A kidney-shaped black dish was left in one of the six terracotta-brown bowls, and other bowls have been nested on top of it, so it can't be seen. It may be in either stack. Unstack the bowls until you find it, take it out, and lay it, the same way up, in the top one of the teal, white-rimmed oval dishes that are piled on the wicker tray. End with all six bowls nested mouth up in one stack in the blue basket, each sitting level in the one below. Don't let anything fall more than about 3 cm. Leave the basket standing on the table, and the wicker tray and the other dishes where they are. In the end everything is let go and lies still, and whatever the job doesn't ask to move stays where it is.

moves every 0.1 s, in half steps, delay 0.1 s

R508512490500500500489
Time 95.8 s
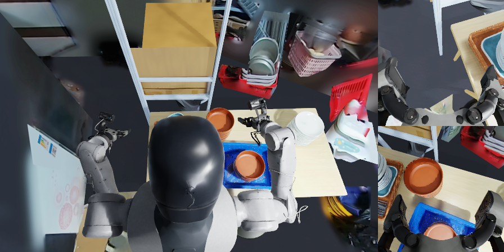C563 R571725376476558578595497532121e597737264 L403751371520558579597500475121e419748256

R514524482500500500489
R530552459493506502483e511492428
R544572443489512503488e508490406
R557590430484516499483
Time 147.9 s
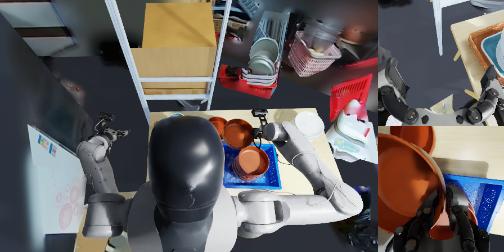C563 R584755361486591538599513505011e622681265 L403751371520558579597500475121e419748256

R570478397
R599470385497502491490
R590468388498502493490
R565506418499504496490
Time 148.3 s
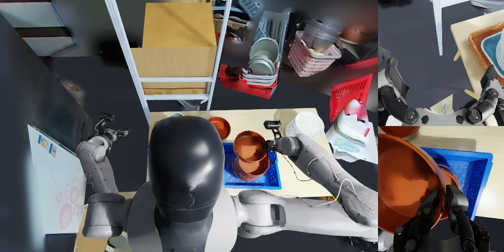C563 R597751341487592537599512507010e616650254 L403751371520558579597500475121e419748256

R545542445499504496490
R516548471
R502540488
R500520500
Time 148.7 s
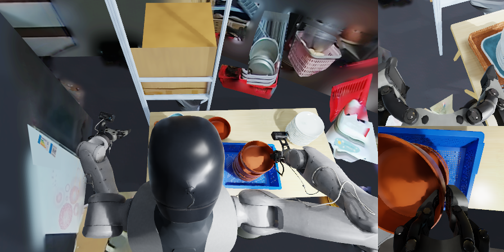C563 R605757331489592537599509505010e613645249 L403751371520558579597500475121e419748256

R500508500
hold
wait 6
R501516503
R501534503
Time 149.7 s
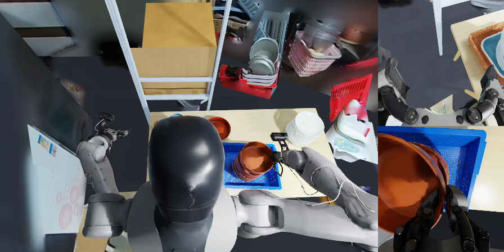C563 R605759331489592537599509505010e614647250 L403751371520558579597500475121e419748256

R498544499
R497542497
R499524497
R499510497
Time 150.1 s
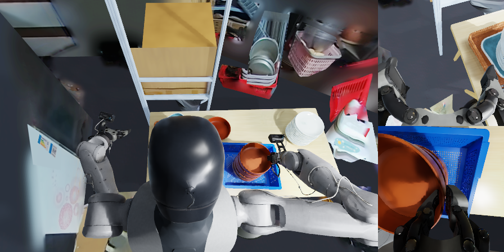C563 R605766332489592537599509505010e617651253 L403751371520558579597500475121e419748256

hold
hold
hold
hold
R501486498499500502527
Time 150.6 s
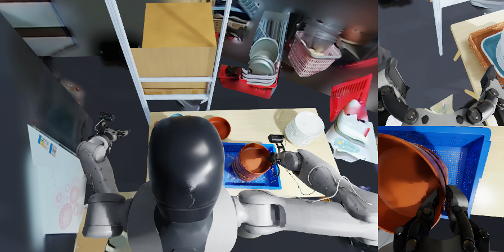C563 R605767332489592537599510505010e617652253 L403751371520558579597500475121e419748256

R501472498499502502527
R500436506503502499520
R492410510
R472424548
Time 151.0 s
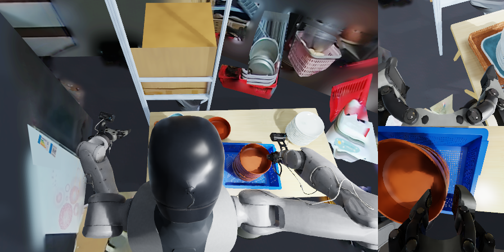C563 R605759332489593536599511504036e615649251 L403751371520558579597500475121e419748256

R450452582
R426488602
R423512605
R419522604500496506500
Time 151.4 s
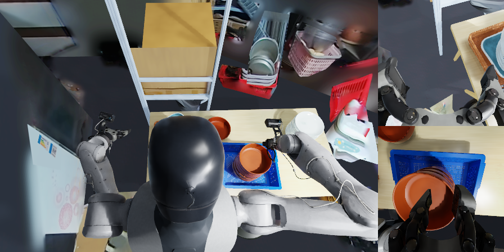C563 R596751348492593537600508503036e618658256 L403751371520558579597500475121e419748256

R420520589500492506500
R441516563501500509500
R434518573502508513500
R421516600503502509500e438644599
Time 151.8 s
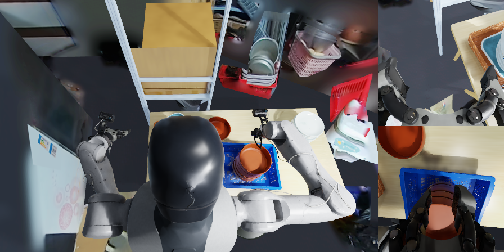C563 R586756363493593535600506504036e621694269 L403751371520558579597500475121e419748256

R404516613505498510500
R416522609504498506500
R428552592
R436576578e439530570
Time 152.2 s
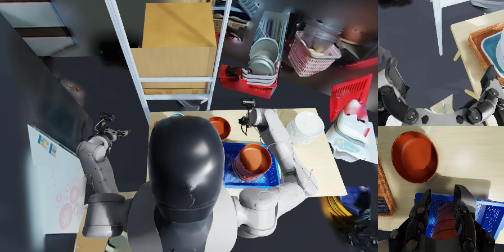C563 R572762384490592537599509504036e608715288 L403751371520558579597500475121e419748256

R457600547e455526542
R474610527
R489604507
R491590495
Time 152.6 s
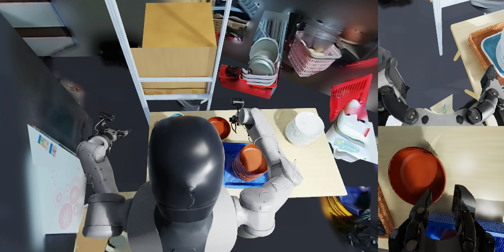C563 R565781394489592538599510504036e599722296 L403751371520558579597500475121e419748256

R497562495
R497542495
R498518499
R496508499
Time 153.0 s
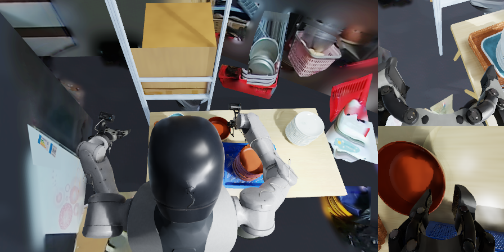C563 R565793394489592537599511504036e596725295 L403751371520558579597500475121e419748256

hold
hold
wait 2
R500514500
R500526500
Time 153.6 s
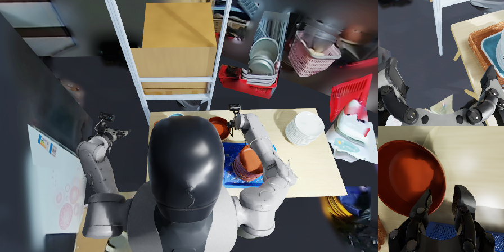C563 R564793394489592537599511504036e595726296 L403751371520558579597500475121e419748256

R499548497
R499560497
R497552495
R497536495
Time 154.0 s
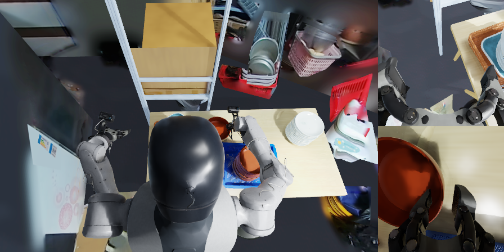C563 R565802394489592538599510505036e593728296 L403751371520558579597500475121e419748256

R498516499
R501508498
R500502500
hold
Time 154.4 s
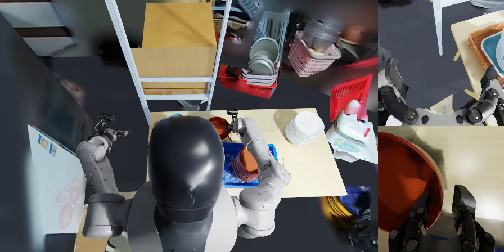C563 R564806394489592537599510504036e591729296 L403751371520558579597500475121e419748256

hold
R500500500498500499464
R500500500498500499464
R499498502500500500478
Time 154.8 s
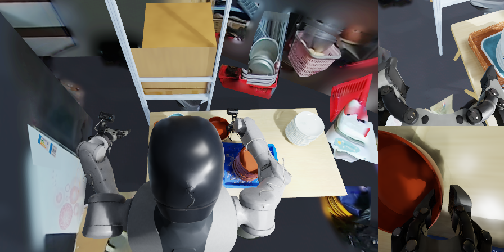C563 R564806394489592537599510504016e591729296 L403751371520558579597500475121e419748256

R500498500500500500490
R500498500500500500490
R500498500500500500490
R500484500
R500468500
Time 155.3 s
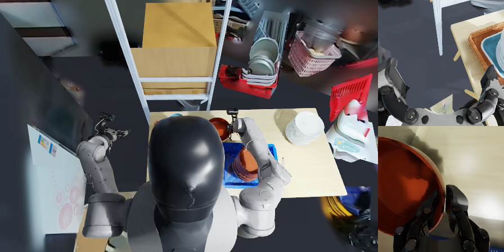C563 R564806393489593536599510504011e591728296 L403751371520558579597500475121e419748256

R501434504
R502404507
R503378511
R503368509
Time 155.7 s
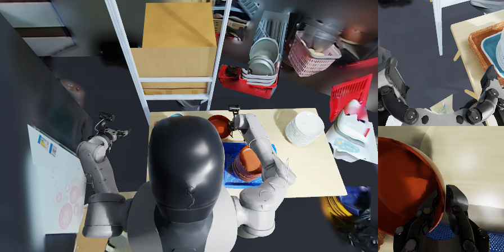C563 R564789393489593535599510504011e596724296 L403751371520558579597500475121e419748256

R501364509
R501364509
R510366495
R520368484
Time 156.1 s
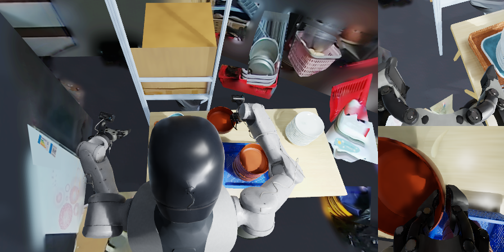C563 R564767392489593535599510504011e601717297 L403751371520558579597500475121e419748256

R542394455
R557416430e574434434
R572456408e583424403
R584480397502502494490
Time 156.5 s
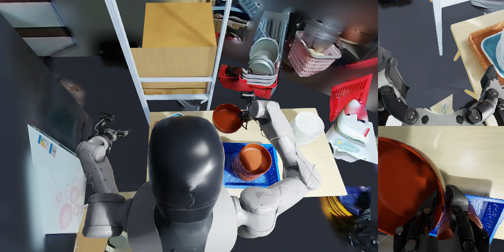C563 R571747381487592536599512505011e611705289 L403751371520558579597500475121e419748256

R584496391500502494490
R585500389498502493490
R588504388498502493490
R593504385496502492490
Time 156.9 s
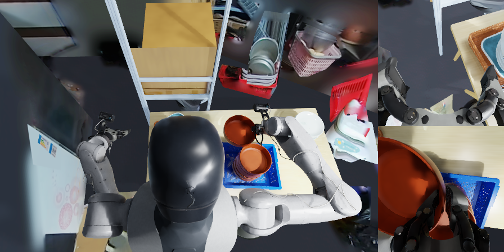C563 R584745361485591539599513506011e622682265 L403751371520558579597500475121e419748256

R595504384494504492490
R589498390496504492490
R572500410499504496490
R556504426
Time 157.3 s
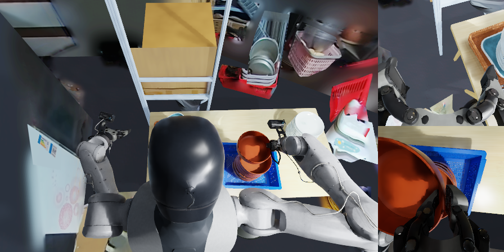C563 R600746339488592537599511506011e617654247 L403751371520558579597500475121e419748256

R533514456
R516522482
R501514496
R498506499
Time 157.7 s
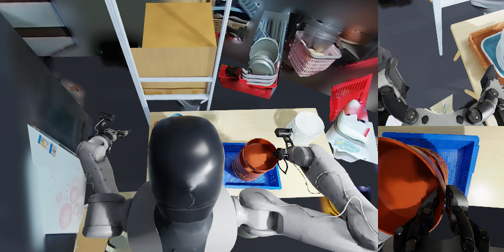C563 R606749332489592537599510504011e613649241 L403751371520558579597500475121e419748256

hold
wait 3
R500518506
R500534513
R498544506
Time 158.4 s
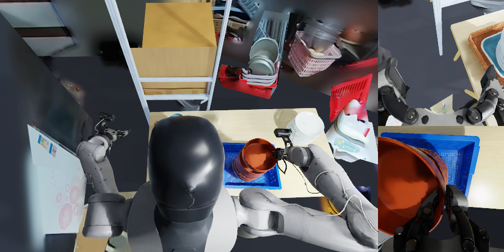C563 R606752333490592538599509504011e614650242 L403751371520558579597500475121e419748256

R497542501
R499526497
R499508497
hold
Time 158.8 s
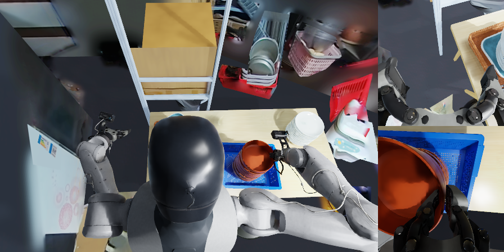C563 R605758333489592537599510504011e616654245 L403751371520558579597500475121e419748256

hold
R502484501500500500526
R502468501500500500526
R516432501501500498520
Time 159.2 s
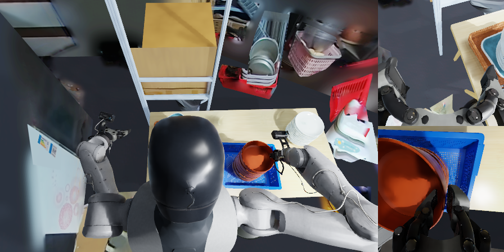C563 R606756333489592537599510504024e616653244 L403751371520558579597500475121e419748256

R528406499
R552410500503500499519
R568426497503502497519
R556452495503504497511
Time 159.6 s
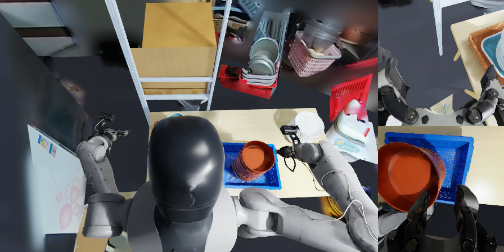C563 R612741332488593536599511505048e612648239 L403751371520558579597500475121e419748256

R536466499
R515484499
R506492500
R500496500
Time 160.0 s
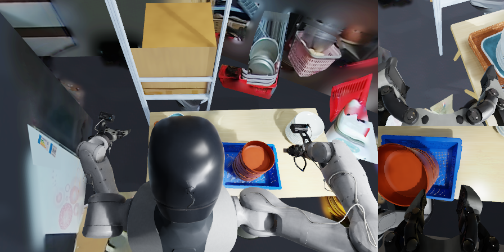C563 R618736331490592537599510504054e610647236 L403751371520558579597500475121e419748256

hold
hold
hold
hold
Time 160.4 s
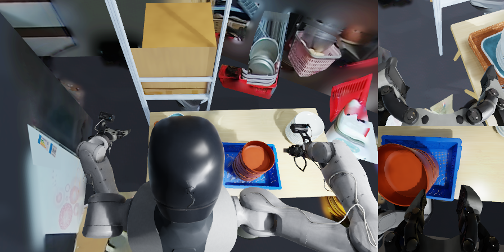C563 R618736331490592537599510504054e610647236 L403751371520558579597500475121e419748256

hold
hold
hold
hold
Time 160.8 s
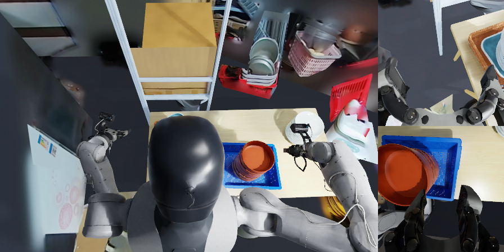C563 R618735331490592537599510504054e610647236 L403751371520558579597500475121e419748256

hold
hold
hold
hold
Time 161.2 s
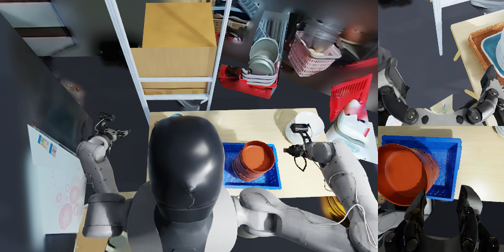C563 R618735331490592537599510504054e610647236 L403751371520558579597500475121e419748256

done
